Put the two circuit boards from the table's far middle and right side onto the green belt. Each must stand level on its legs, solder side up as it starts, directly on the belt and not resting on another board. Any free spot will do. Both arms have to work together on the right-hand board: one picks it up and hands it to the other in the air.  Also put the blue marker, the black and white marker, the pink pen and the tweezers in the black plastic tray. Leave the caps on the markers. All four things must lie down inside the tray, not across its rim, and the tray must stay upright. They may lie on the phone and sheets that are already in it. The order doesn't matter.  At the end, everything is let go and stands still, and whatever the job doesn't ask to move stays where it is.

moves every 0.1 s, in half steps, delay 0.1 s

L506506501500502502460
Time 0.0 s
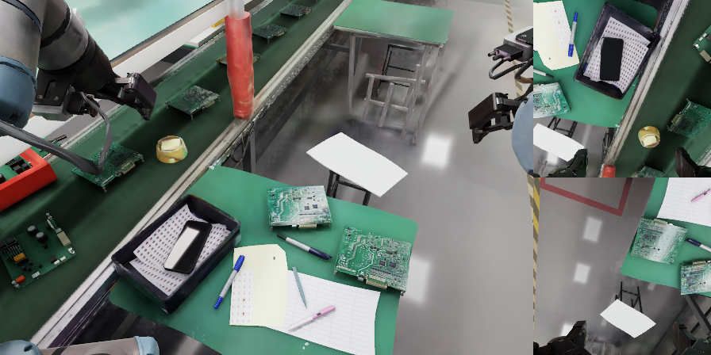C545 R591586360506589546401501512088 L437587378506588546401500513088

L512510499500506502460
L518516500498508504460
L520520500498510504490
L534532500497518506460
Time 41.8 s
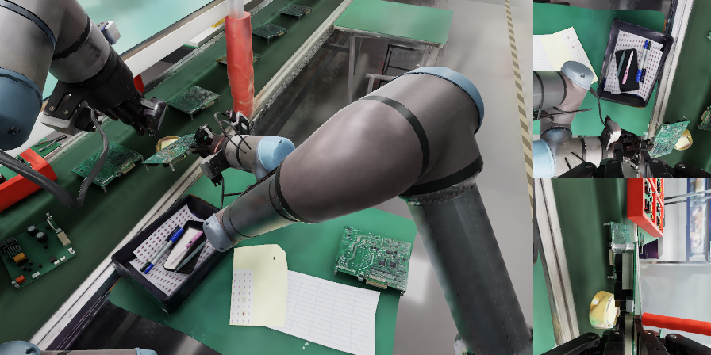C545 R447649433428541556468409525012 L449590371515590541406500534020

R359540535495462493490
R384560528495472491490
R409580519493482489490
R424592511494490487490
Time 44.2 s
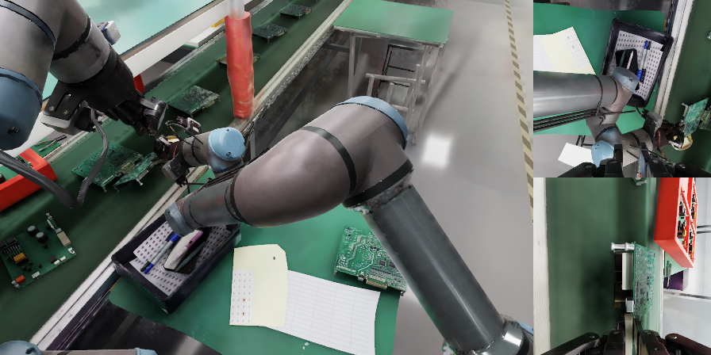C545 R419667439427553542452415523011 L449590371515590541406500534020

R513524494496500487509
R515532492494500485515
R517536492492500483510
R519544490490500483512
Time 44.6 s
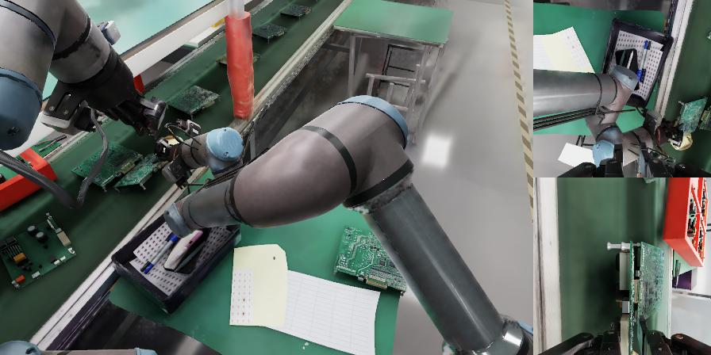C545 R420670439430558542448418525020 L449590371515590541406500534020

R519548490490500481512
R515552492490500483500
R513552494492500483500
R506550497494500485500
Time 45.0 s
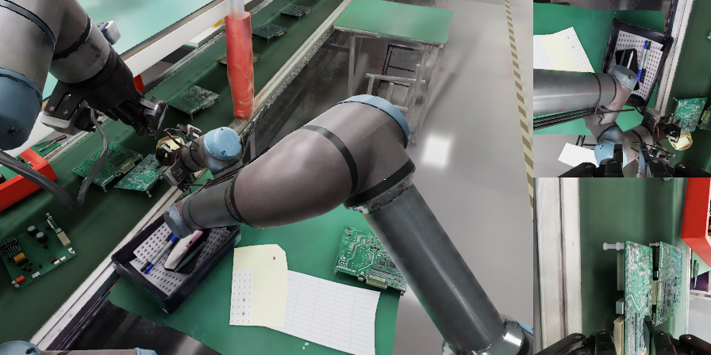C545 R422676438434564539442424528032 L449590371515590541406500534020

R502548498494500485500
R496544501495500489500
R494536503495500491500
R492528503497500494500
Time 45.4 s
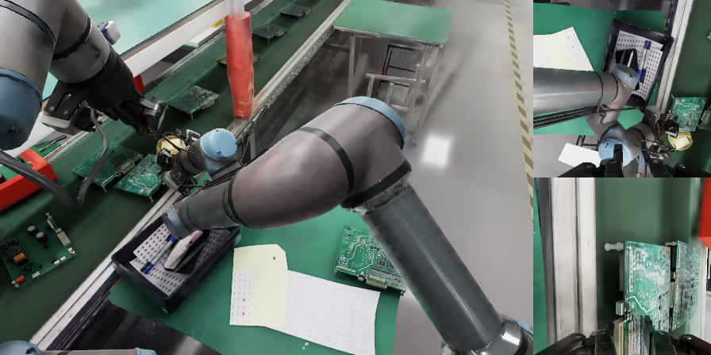C545 R423682438438569538438428530032 L449590371515590541406500534020

R494522503
R496516501
R498510502
R498506500
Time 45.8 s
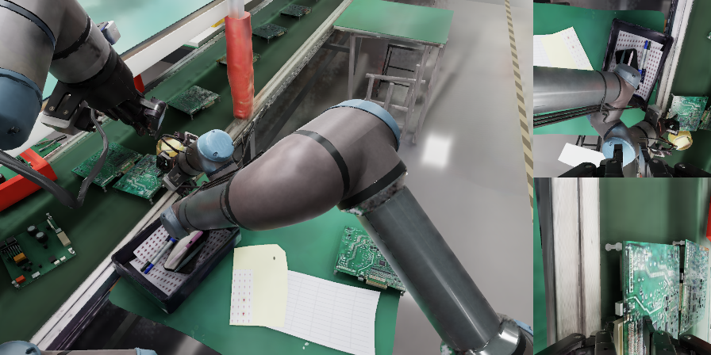C545 R422684438440570537436429531032 L449590371515590541406500534020

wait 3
R502500498
R504500497
R508496497
R511496495
R517486494
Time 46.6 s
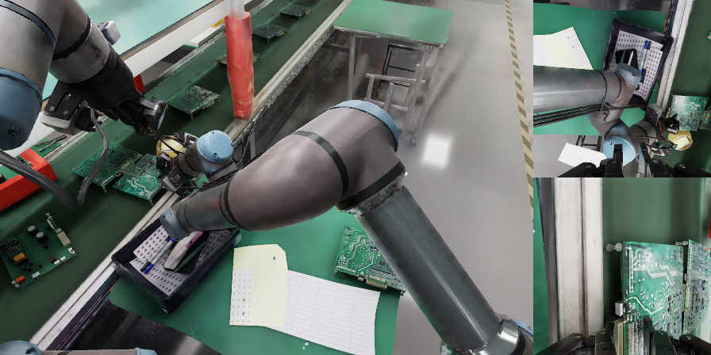C545 R422685438440571537436430531032 L449590371515590541406500534020

R521476493
R523462491
R525450491
R538426487
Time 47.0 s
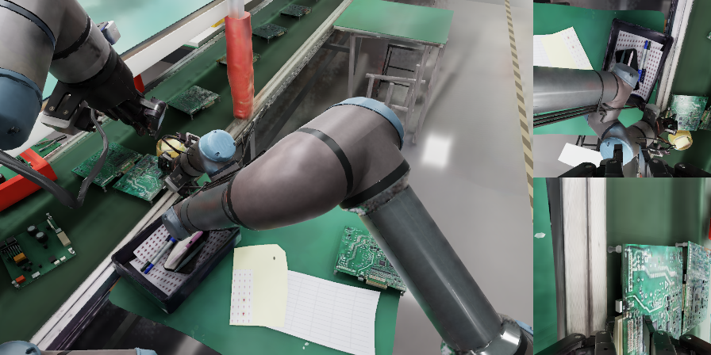C545 R424684436440571537436430531032 L449590371515590541406500534020

R549406482500502502500
R586398470501508506500
R618394460501512510500
R649400450500518516500 L506504501498500498506
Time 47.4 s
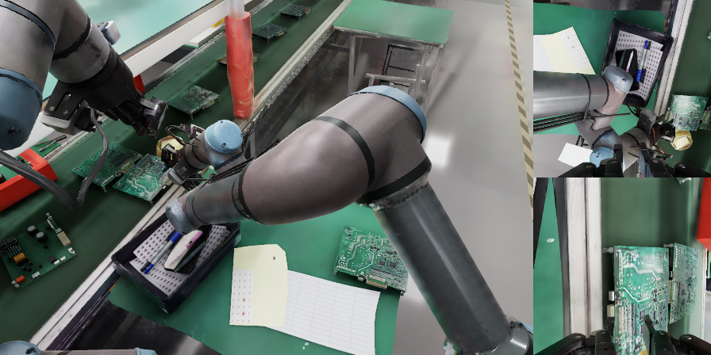C545 R430674434440571537437429531032 L449590371515590541406500534020

R672406443502522518500 L512510501499500496506
R685412438502524520500 L518514502497502496506
R691416435501526522500 L522520503495502493506
R696418433501526522500 L534532504493502491500
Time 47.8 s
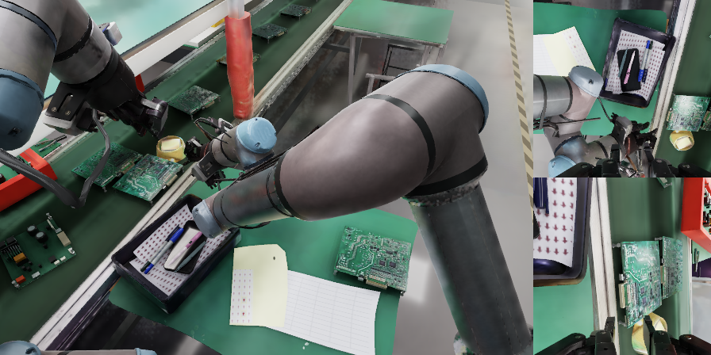C545 R449663428438566542444425536032 L450591371516590541406501534025

R696418431501528522500 L544542505489504489500
R696420431501528522500 L569566509484504484500
R696420431501528522500 L591586511480506479500
R698420432501528524500 L617608512475508473500
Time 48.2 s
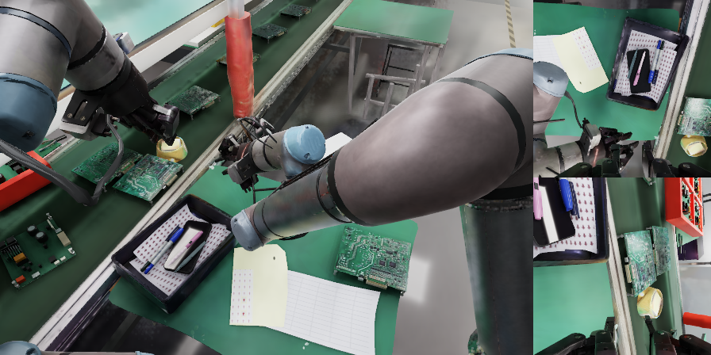C545 R475652419438560551457420542032 L457597372521591536407508536026

R698420432501528524500 L635624515470508468500
R698420432501528524500 L647634514468510466500
R698420432501528522500 L653642515466510464500
R696422431501526522500 L657644515464510463500
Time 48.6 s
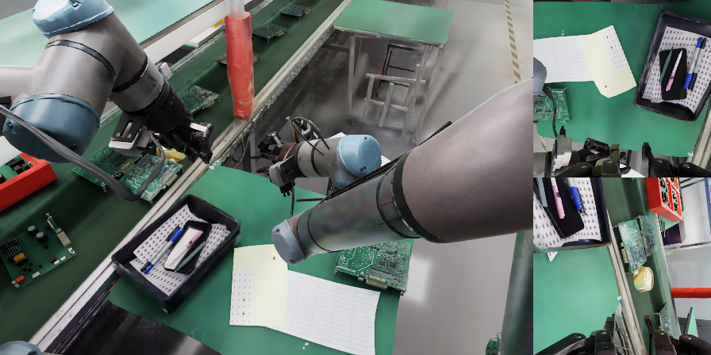C545 R495644412438555557469417546032 L471609374533591526410522537026

R696422431501526522500 L658646513464510461500
R696422429501526522500 L658646513462512461500
R696422429501528522500 L658646513462512461500
R696422429501528522500 L658646513462512461500
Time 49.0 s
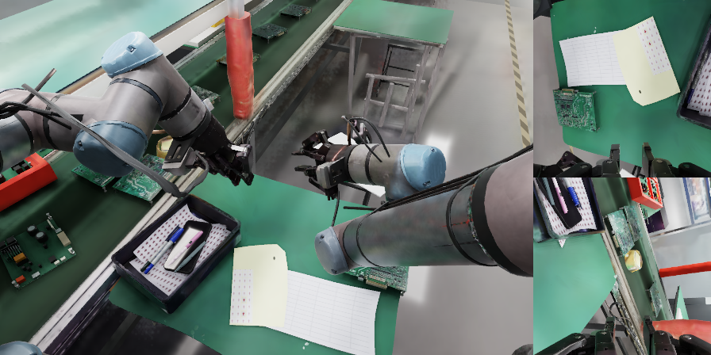C545 R522634403441548564483414549032 L492629376550586509418544536026

R696422429501528522500 L660646514462510461500
R696422429501528522500 L660644514464510461500
R694424429499526522500 L658644513464510461500
R684428432499526522500 L658644513464510461500
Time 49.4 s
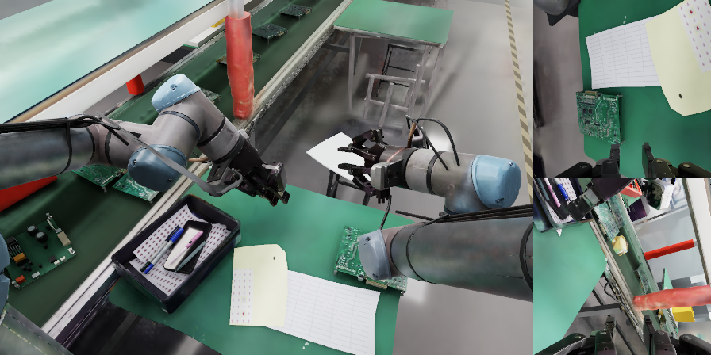C545 R542626396444543571495413549032 L509644378561579495426559532026

R673432437500524520500 L655642515464510461500
R644444447500520516500 L643632514468510466500
R616454456501516512500 L631622512470510468500
R581468468501512508500 L606598509477508475500
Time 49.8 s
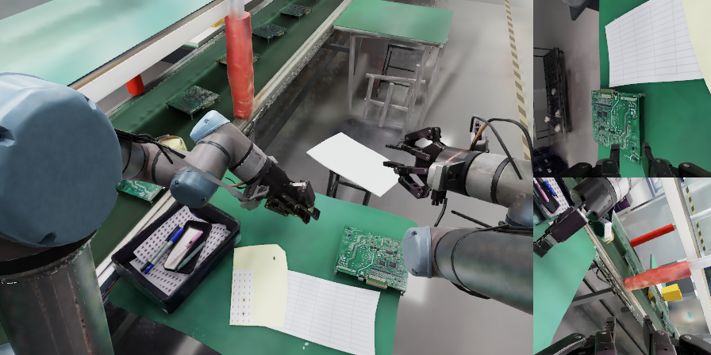C545 R563618389448539576507414550032 L527660380572567482438574525026

R555476479501508506500 L584578506482506480500
R536482486501504504500 L558554505488504486500
R526486489 L538536503491502491500
R521490493 L526524501495502495500
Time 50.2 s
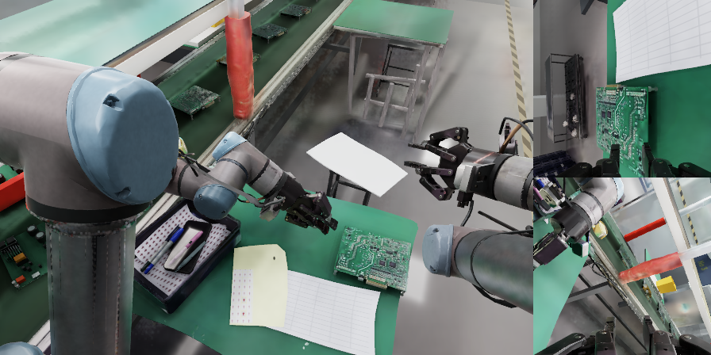C545 R571615386449538578512414549032 L538670381577558475446581520026

R519490492502502502500 L518516500495500495500
R517492494 L516514502
R517492494 L514512502
R517492494500504502500 L514512502496502498500
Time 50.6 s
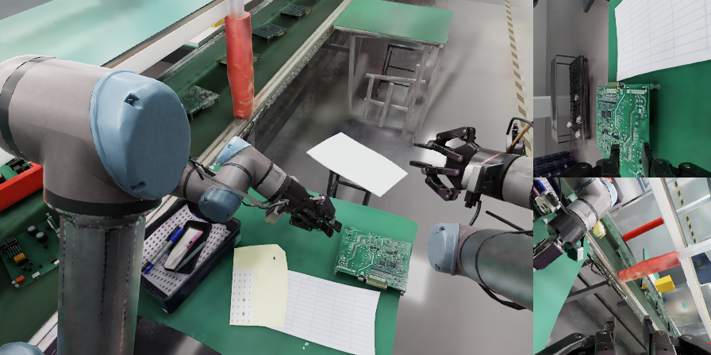C545 R573614385449537578513414549032 L541673382579556473448583519026

R517490494 L512512501
R513492496 L510508501
R509494495 L506506499
R506494497 L504504499
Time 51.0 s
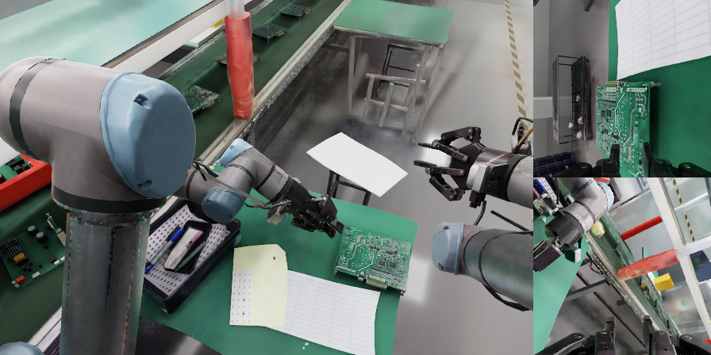C545 R575614385450537578514414549032 L542674382579555472448584518026

R504496499
R502496498
R502496498
hold
hold
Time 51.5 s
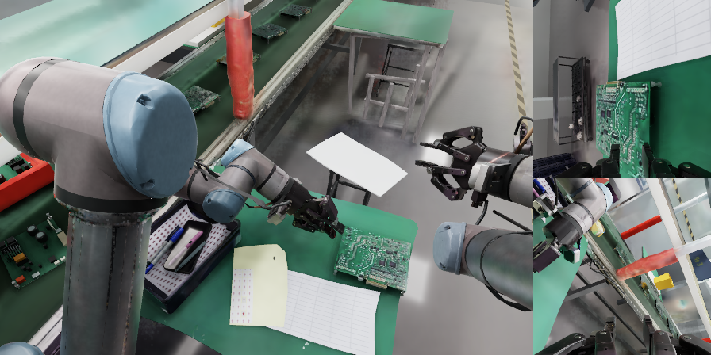C545 R575613385450537579514414549032 L542674382579555472448584518026

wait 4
L502512500
L504526499
L506542497
L509554495500498498500
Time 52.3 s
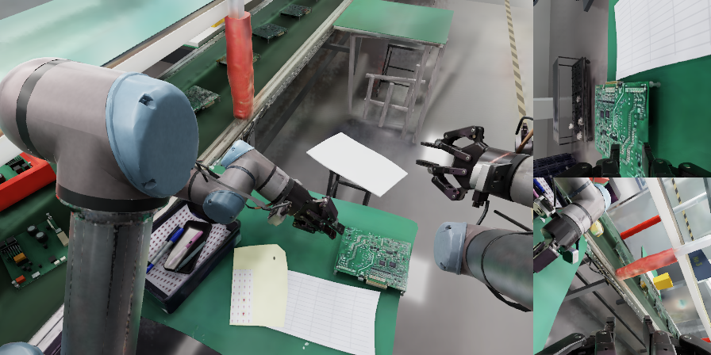C545 R575613384450537579514414549032 L542676382579555472448584518026

L513552492
L517546490
L522534489
L526524489
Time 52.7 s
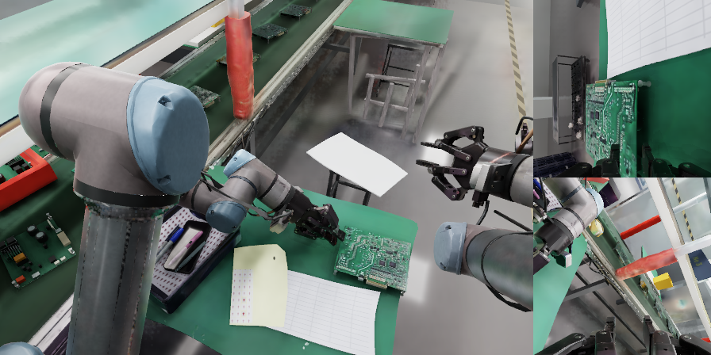C545 R575613384450537579514414549032 L544682381579554472449584518026

L526514489
L528508489
L527504491
L527502491
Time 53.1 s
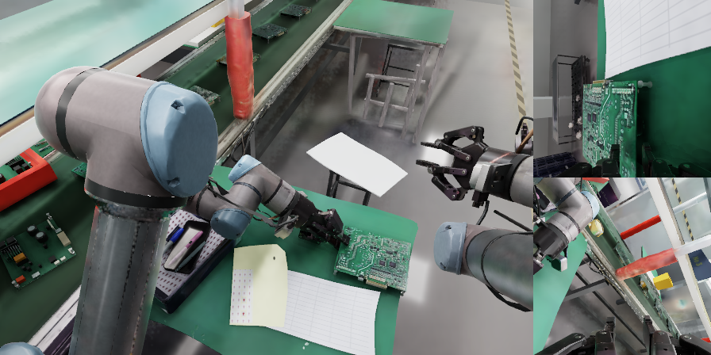C545 R575613384450537579514414549032 L547684379579554472449584518026

L521502495500500502474
L513502496500500502474
L506502499500500502474
L504500499
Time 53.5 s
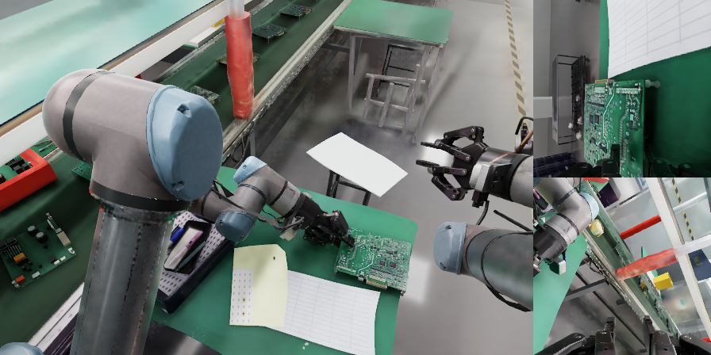C545 R575613384450537579514414549032 L550684379579554472449584518021

L502500500500500500483
L500502500500500500483
L500502500500500500483
hold
L506490497500500498490
L513478496499500496490
L523456491497500492490
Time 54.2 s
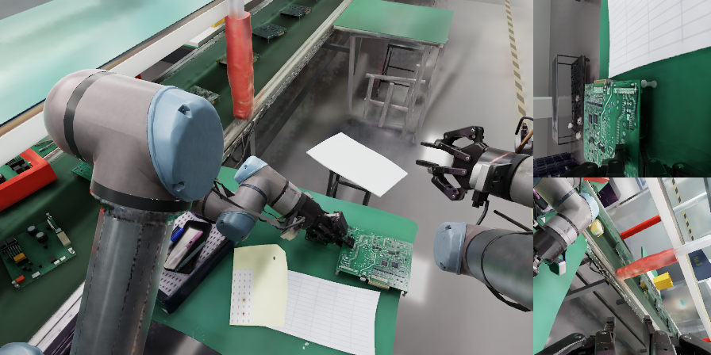C545 R575613384450537579514414549032 L550684379579554472449584518017

L534436488496500487490
L542420487496500483490
L546410486496500481485
L542402487496500483486
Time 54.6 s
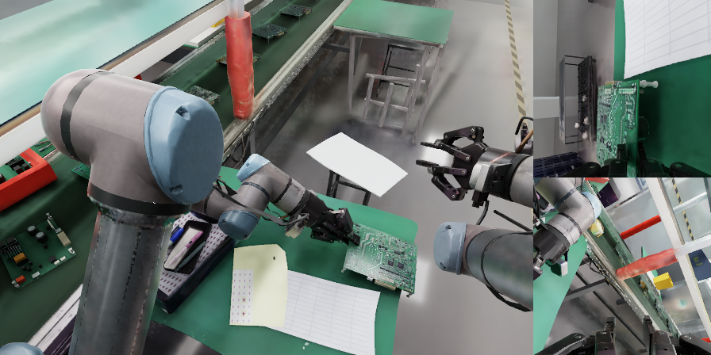C545 R575613384450537579514414549032 L554678377581550471452586516012

L538394489496500485489
L517384510496494487491
L500500500500500500493
L500500500500500500493
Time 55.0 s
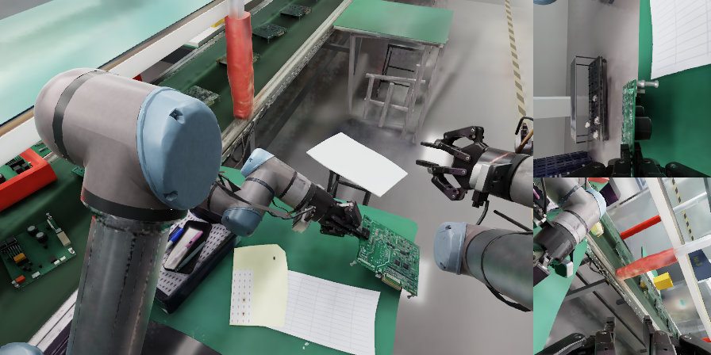C545 R575613384450537579514414549032 L557669376584546471456589514006

L498518498502502502495
L498520498500502502495
L498512498500500502495
L498506500
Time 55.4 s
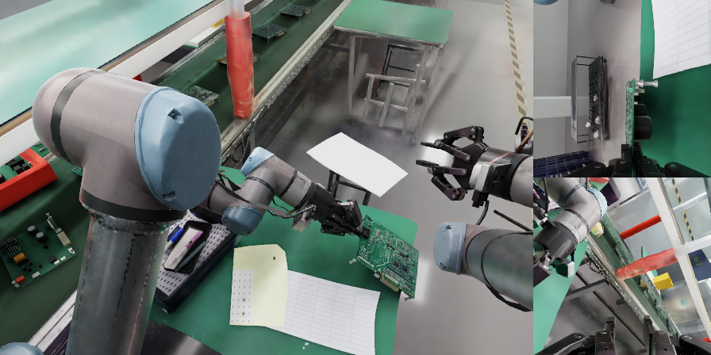C545 R575613384450537579514414549032 L557670376584546471456589515005

hold
hold
hold
L506490499499500496495
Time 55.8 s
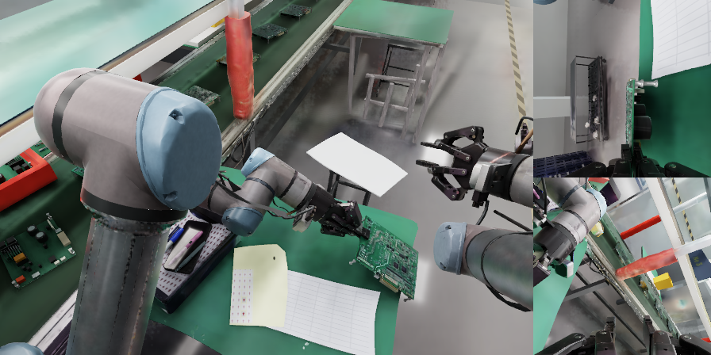C545 R575613384450537579514414549032 L557670376584547471456589514005

L513480496497500492495
L521468493497500490495
L527458491496500485495
L527450491496500485495
L527444491496502487495
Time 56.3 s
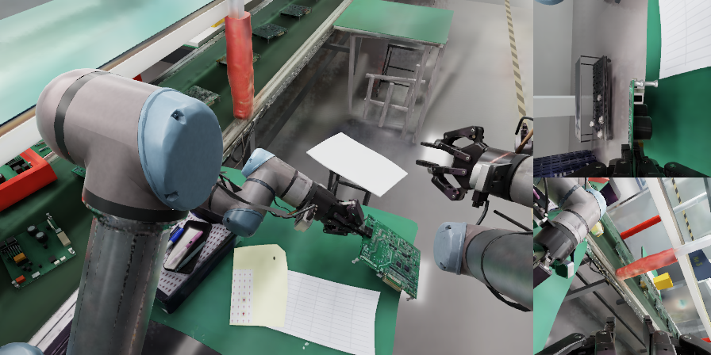C545 R575613384450537579514414549032 L559668375585543470459590513005

L516424500497500490495
L507406507497498492495
L478402550495486491495
L451408589491476489495
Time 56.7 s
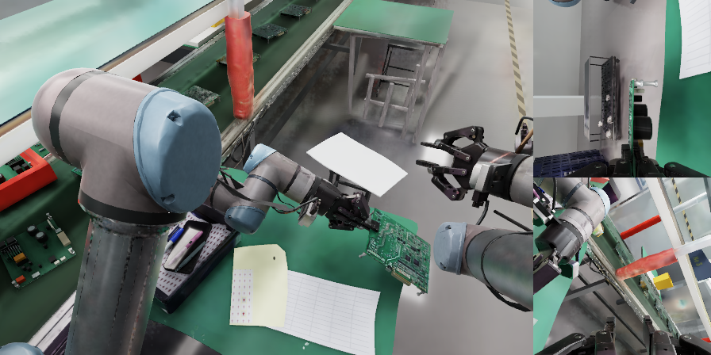C545 R575613384450537579514414549032 L561660375587539470463592511005

R496512501 L424420630488464486495
R492524503 L406430654484458484495
R485542506 L399436665482454482495
R481560510 L396438671482452482495
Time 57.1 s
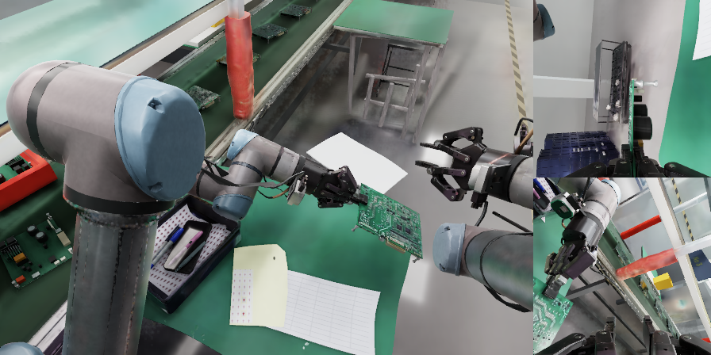C545 R575614384450537579514414549032 L554651389592534480466594502005

R478568511 L412434644480452481495
R476574513 L427426620482452482495
R479564509 L450428578484458484495
R483552508 L470434547488466486495
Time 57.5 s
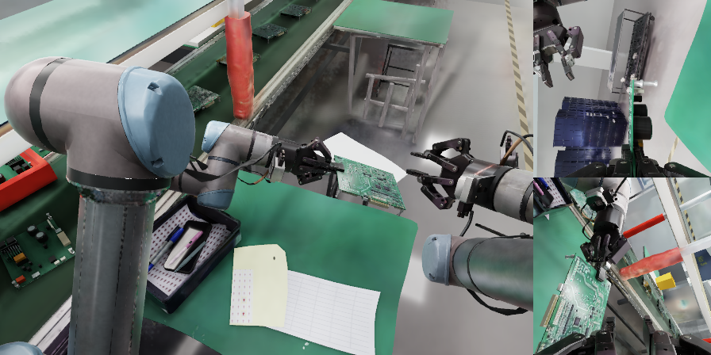C545 R573621386450537579514414549032 L543643407597526497474596488005

R489534505 L483452524491476491495
R494522503 L493468511495486493495
R496512501 L497482506499492496495
R498506502 L500490502
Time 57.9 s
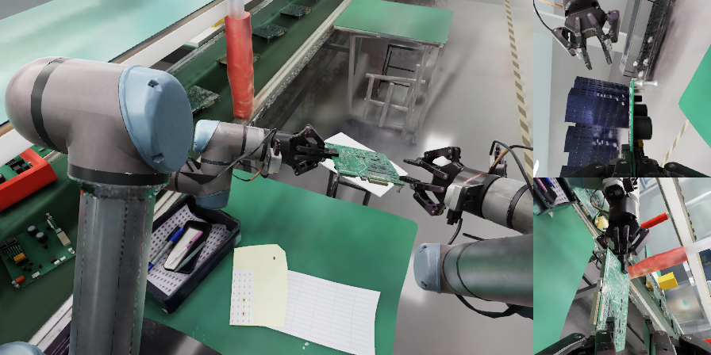C545 R571626386450537579514414549032 L540637411597522507480596481005

R498504502 L500494500
hold
hold
hold
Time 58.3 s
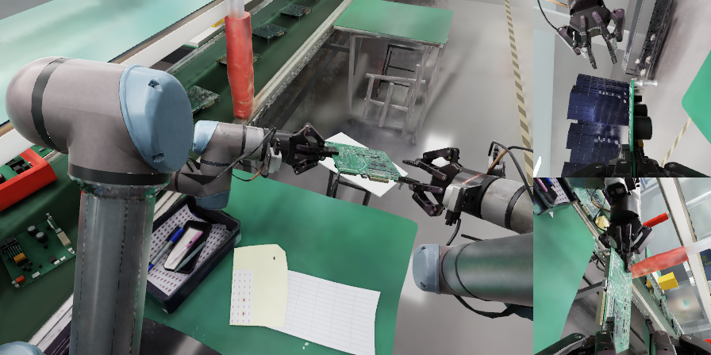C545 R571627387450537579514414549032 L540636411597521509481596481005

hold
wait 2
R498506500506502501500
R496514501512504501500
R490530503522508505500
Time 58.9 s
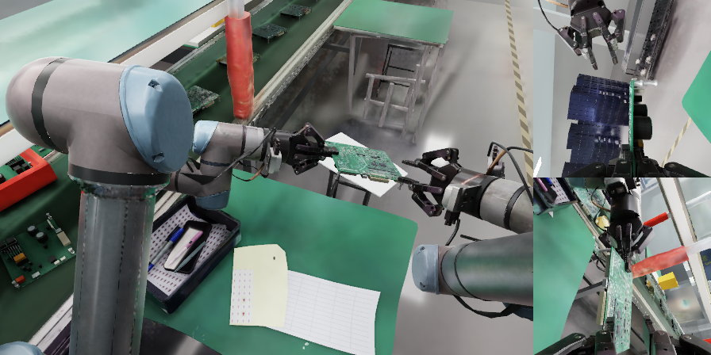C545 R571627387451536579514414548032 L540636411597521509481596481005

R483544504530512506500
R479556505537516507500
R475562505543518507500
R477558507541516507500
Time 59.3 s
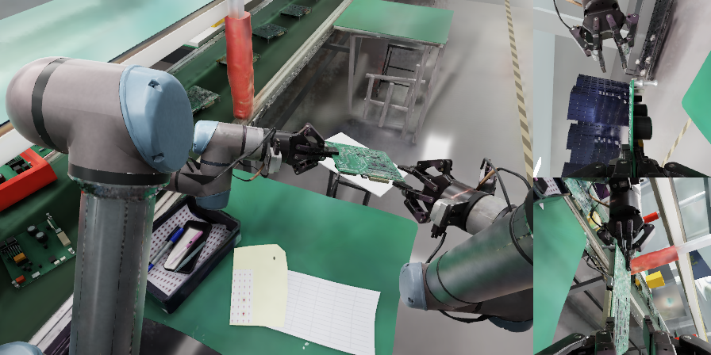C545 R569632388454526585518409538032 L540636411597521509481596481005

R477550509537514507500
R480536516526510505500
R481524524516506504500
R482514530510504503500
